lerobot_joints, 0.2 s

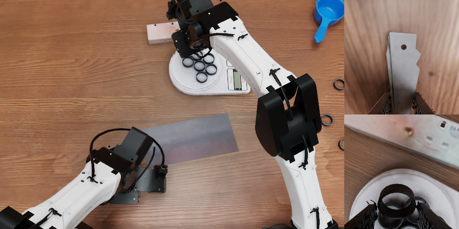R joints 28 137 123 -52 -1 0, 508 5 85, 34 18 -92, 45 -89 -1, 31. L joints -30 77 28 -42 0 59, 143 165 16, 0 0 -100, -100 0 0, 17. Camera 21 46 901, 33 1 -94, -2 -100 -1
{"right_j1.pos": 27.7, "right_j2.pos": 136.6, "right_j3.pos": 122.5, "right_j4.pos": -51.9, "right_j5.pos": -1.4, "right_j6.pos": 0.4, "right_grip.pos": 35, "left_j1.pos": -30.2, "left_j2.pos": 77.0, "left_j3.pos": 28.4, "left_j4.pos": -41.8, "left_j5.pos": 0.1, "left_j6.pos": 59.3, "left_grip.pos": 19}

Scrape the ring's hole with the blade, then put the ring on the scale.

{"right_j1.pos": 27.6, "right_j2.pos": 136.4, "right_j3.pos": 122.2, "right_j4.pos": -51.4, "right_j5.pos": -0.6, "right_j6.pos": 0.6, "right_grip.pos": 0, "left_j1.pos": -30.2, "left_j2.pos": 77.0, "left_j3.pos": 28.4, "left_j4.pos": -41.8, "left_j5.pos": 0.0, "left_j6.pos": 59.3, "left_grip.pos": 0}
